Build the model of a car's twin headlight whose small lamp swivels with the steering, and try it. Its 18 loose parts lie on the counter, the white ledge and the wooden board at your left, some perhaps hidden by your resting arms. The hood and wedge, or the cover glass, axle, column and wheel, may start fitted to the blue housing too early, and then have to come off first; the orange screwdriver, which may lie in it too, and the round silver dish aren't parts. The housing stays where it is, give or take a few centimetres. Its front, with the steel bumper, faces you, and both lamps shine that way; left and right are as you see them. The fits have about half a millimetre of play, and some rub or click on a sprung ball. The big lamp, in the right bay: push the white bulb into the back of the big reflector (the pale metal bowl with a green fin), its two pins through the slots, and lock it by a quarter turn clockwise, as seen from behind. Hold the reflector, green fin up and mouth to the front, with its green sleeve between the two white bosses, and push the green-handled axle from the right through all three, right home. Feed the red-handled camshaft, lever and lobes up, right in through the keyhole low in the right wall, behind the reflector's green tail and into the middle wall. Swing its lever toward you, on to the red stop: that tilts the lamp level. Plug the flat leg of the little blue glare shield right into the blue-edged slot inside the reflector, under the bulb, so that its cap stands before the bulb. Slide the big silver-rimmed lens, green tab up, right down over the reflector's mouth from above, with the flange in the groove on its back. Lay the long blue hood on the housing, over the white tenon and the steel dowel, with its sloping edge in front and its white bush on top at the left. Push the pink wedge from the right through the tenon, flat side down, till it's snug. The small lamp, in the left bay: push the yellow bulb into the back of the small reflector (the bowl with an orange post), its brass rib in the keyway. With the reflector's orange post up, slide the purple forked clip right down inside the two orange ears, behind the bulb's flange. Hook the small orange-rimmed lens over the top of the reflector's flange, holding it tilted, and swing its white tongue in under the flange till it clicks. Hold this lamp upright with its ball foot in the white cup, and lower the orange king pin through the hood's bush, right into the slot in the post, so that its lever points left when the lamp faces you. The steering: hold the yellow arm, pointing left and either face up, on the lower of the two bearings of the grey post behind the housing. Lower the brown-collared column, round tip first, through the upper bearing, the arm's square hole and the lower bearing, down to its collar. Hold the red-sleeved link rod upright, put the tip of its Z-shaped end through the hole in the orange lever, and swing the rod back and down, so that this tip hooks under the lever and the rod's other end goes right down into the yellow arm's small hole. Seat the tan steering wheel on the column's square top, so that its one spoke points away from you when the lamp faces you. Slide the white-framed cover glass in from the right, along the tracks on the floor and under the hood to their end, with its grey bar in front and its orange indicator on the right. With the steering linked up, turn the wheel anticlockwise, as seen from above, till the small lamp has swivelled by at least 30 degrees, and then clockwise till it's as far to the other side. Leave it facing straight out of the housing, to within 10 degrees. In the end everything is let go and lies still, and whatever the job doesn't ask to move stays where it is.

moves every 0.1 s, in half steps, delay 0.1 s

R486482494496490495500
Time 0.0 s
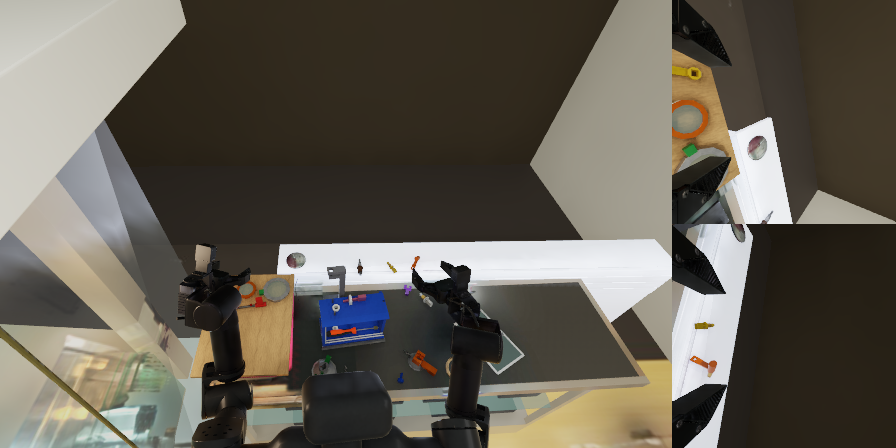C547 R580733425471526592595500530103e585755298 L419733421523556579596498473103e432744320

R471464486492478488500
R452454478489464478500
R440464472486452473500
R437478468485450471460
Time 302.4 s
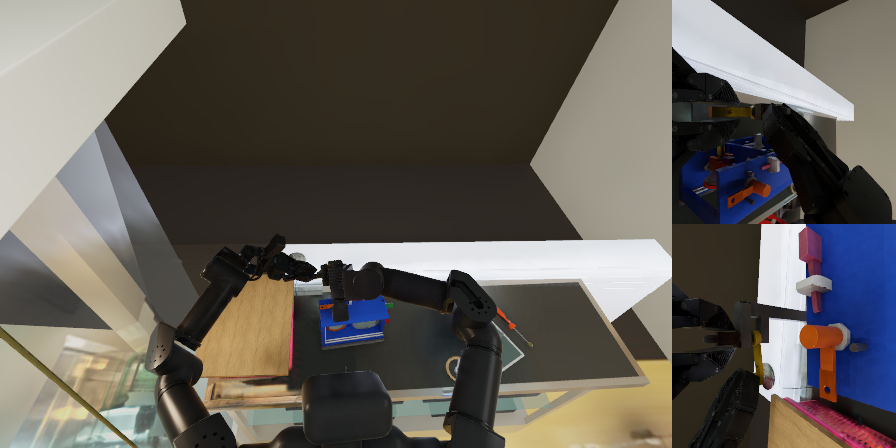C547 R498735422491570571401501486020e583681345 L486743419584552513514503401018e404712329

R501510498
R501510498
R500500500
hold
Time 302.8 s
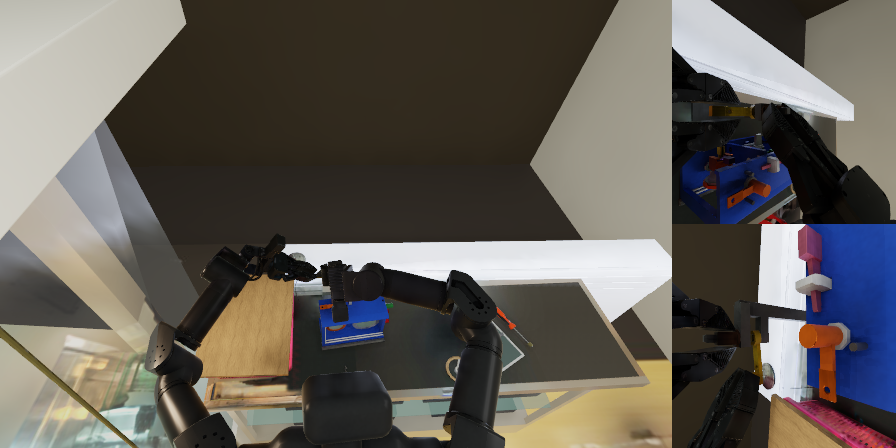C547 R498735422491569572401501486020e583682345 L486743419584552513514503401018e404712329

hold
hold
hold
R500496500502500499511
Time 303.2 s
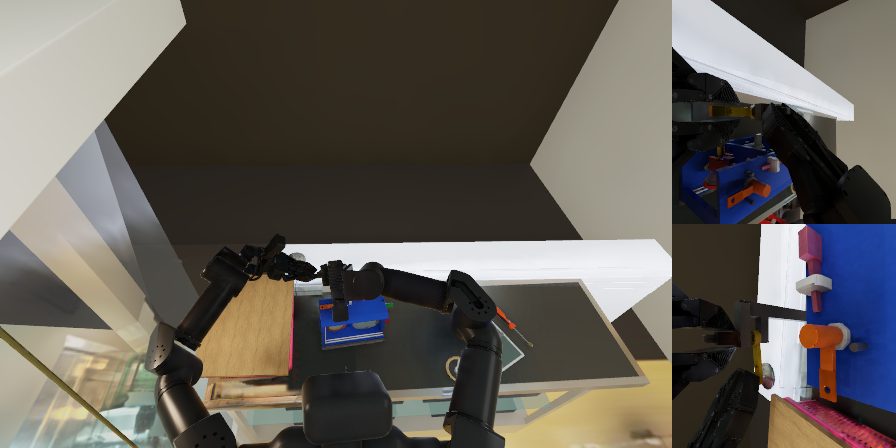C547 R498735422491570571401501486020e583681345 L486743419584552513514503401018e404712329

R500492500502500499511
R502486491500500500508
R501478483
R503462468 L500500500500500500510
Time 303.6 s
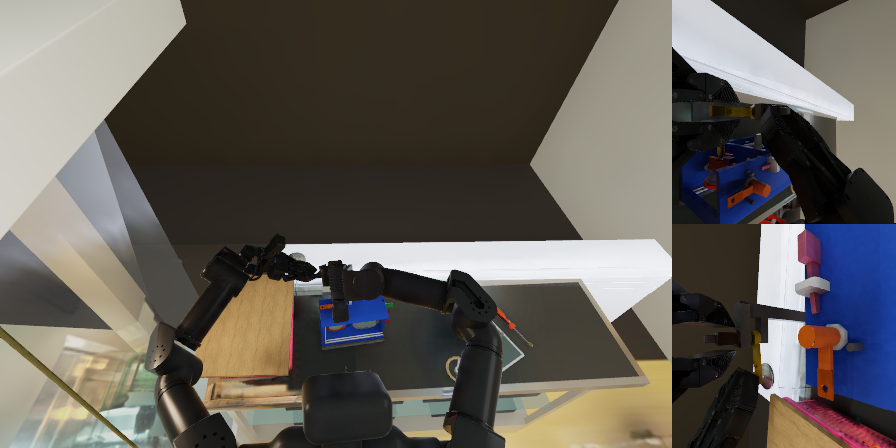C547 R499734421491570571401502486029e583681345 L486743419584552513514503401018e404712329

R504450457 L500500500500500500510
R503462474499506511500 L482490497500500500507
R500480494495514520500 L467480495
R503494497489520528500 L455472496
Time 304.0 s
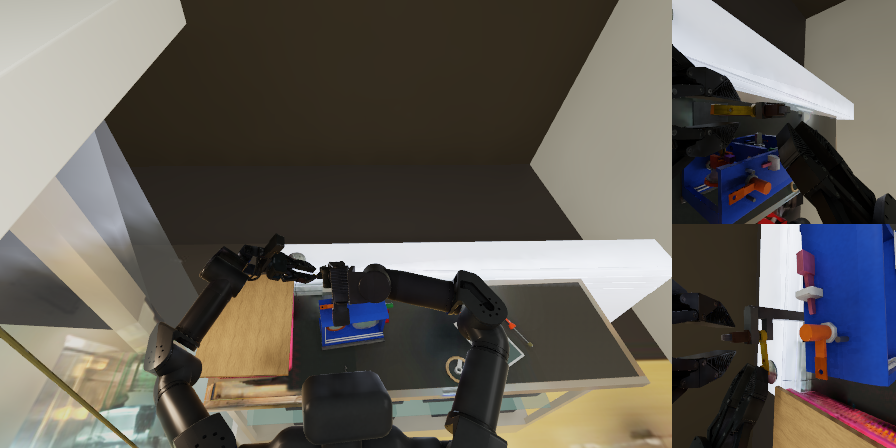C547 R499727415490570570401497489030e586679344 L484742419584552513513503401027e403712329

R500496492485522534500 L455470496
R503496489483524536500 L474484468500508508500
R502498487484524538500 L492500442499516517500
R504500484482522539500 L501510408499526525500
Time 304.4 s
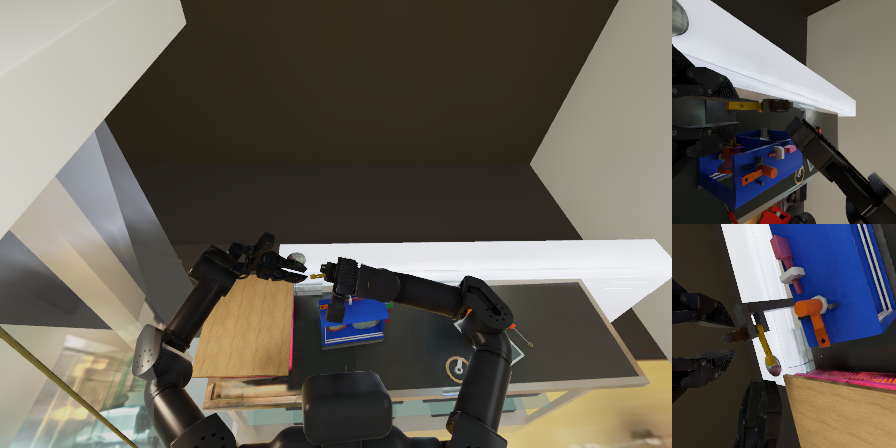C547 R499726413484575565404473507030e591684342 L478739414583555510510503400027e399709326

R505502482482520539500 L497514388499532532500
R508502479482518539500 L493514381501534533500e472488477
R510504476482518539500 L491514384503534532500e474490476
R516506475481520537500 L498518384505536532509
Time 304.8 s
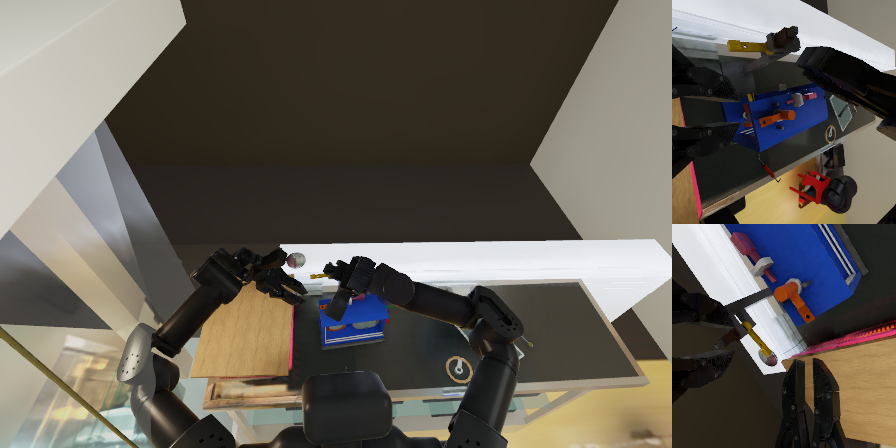C547 R500727409471577557418450526030e598691339 L477742392569572492486502401027e393706322

R517508472481518537500 L498524384508536533509
R523510471482516539540 L510528389509538533507
R529512471480518539540 L519536394512538534500
R535518469480518537540 L539546403513538532500
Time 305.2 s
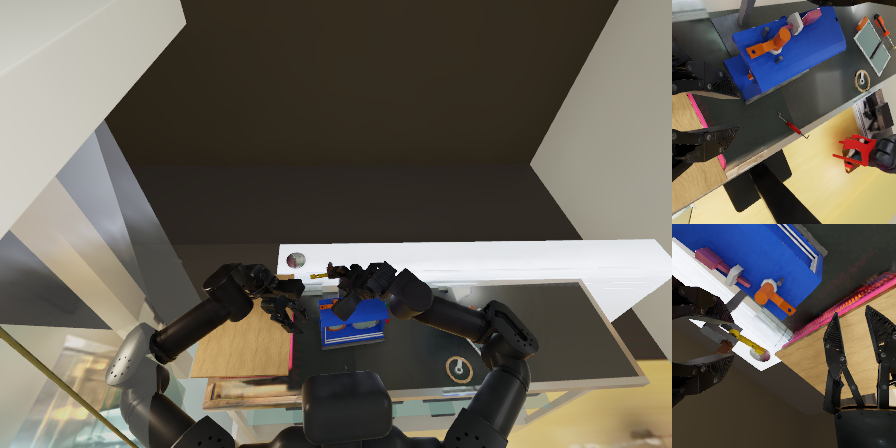C547 R504728404456574551438434543048e607698332 L478747369546587482460501408035e391703320

R539518468479518535540 L554554412515540531500
R547522468477518536534 L570562426517538529500
R551524467479518535523 L583566434517538524500
R561530466478520533511 L593568446516536520500
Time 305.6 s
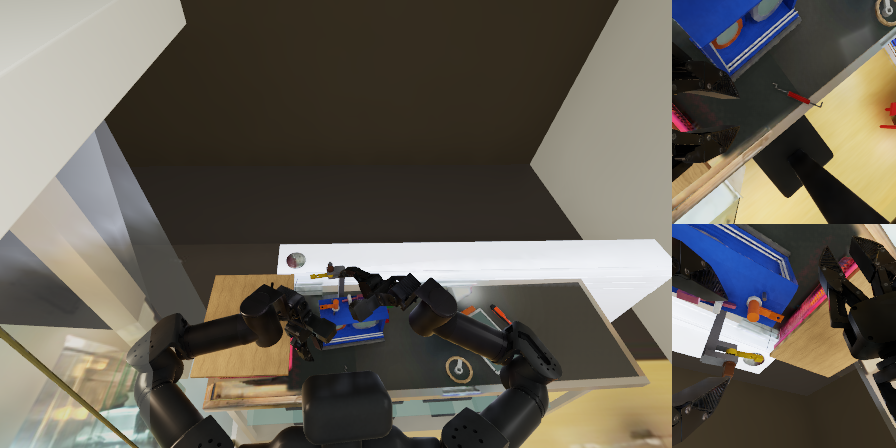C547 R511732397442568546464429560096e618704319 L489759353521597485438501421035e400703328

R567532464478518533500 L597570455516534520500
R575536466480518531500 L600572463516534518500
R581542464477520529500 L601572469517532516500
R585546463477520529500 L585562476514524513500
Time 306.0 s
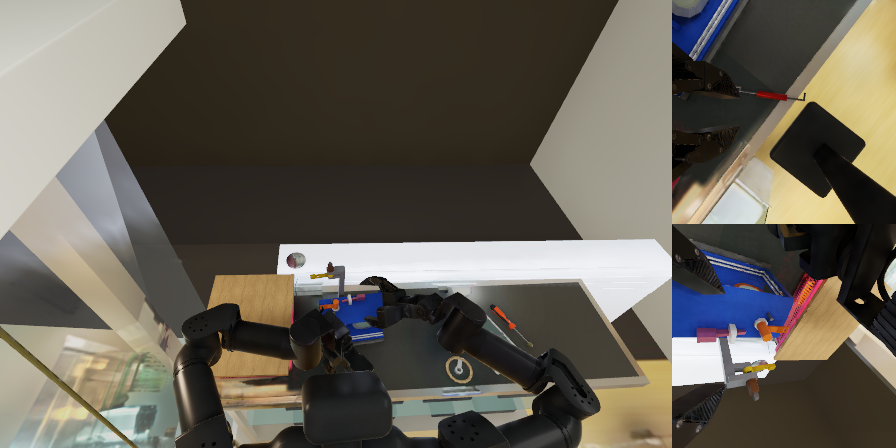C547 R523737389431558544491434574103e629701301 L509774346505600494422500438035e422705340

R592550465479520527500 L569550478511520509500
R600558465478520525500 L537526491506512505500
R602560462478520525500 L512508497
R606564463478520523500 L499502502
